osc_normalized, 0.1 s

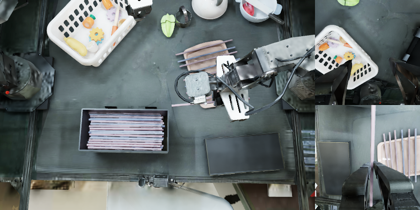R -104 -139 192, -10 23 -97, 99 14 -7, 3. L 116 65 280, 1 0 -100, -96 -27 -1, 61. Camera -250 -8 838, 21 3 -98, 1 -100 -3

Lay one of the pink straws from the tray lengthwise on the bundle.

[-0.050, 0.074, 0.018, -0.003, 0.011, -0.014, 1.00, 0.000, 0.000, 0.000, 0.000, 0.000, 0.000, -0.98]
